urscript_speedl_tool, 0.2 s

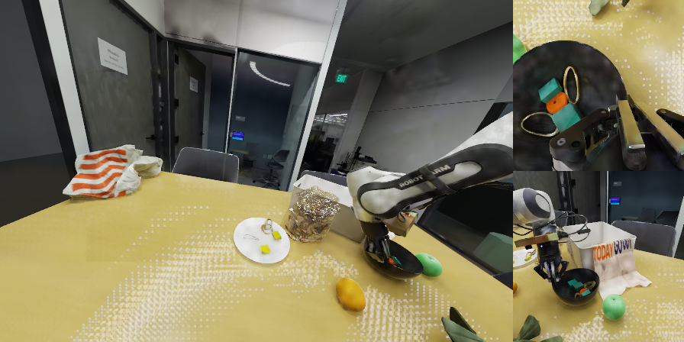R 524 393 371, 41 85 -33, -81 17 -56, 6. Camera 444, 6 32 94, 99 -17 0

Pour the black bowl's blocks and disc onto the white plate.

speedl(in_tool([-0.001, -0.003, -0.001, 0.00, 0.00, 0.00]), a=5)
rq_move(255)
